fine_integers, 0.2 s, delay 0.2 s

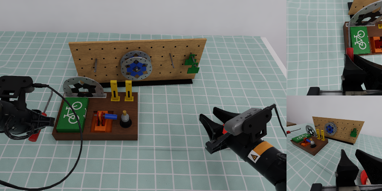R 313 -150 131, 84 47 -26, 49 -87 1, 37. L 303 289 98, 45 -5 -89, -5 -100 4, 18. Camera 34 32 551, 63 -2 -78, 0 -100 3
31288,-14986,13098,-22043,-5878,-16989,3708,30305,28915,9799,30097,-559,7191,1782

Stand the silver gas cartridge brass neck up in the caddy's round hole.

31284,-14968,13105,-22034,-5896,-16990,3670,30625,33084,5924,30076,-1636,7326,0
